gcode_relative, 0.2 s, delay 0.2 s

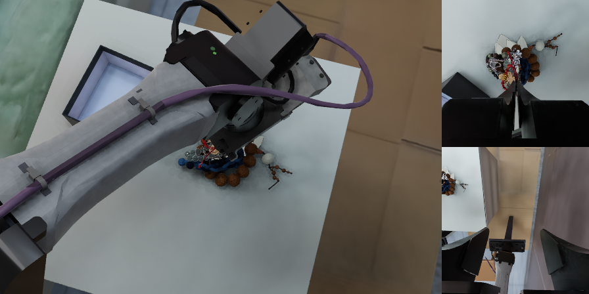R 272 -272 305, 47 1 -88, 2 -100 0, 87. L 334 38 71, 18 -17 -97, -67 -75 1, 2. Camera 144 -1 755, 25 7 -97, 27 -96 0

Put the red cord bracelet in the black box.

T2 G91 G1 X3.7 Y10.9 Z21.6 A-2.3 B0.4 C6.6 S0.0
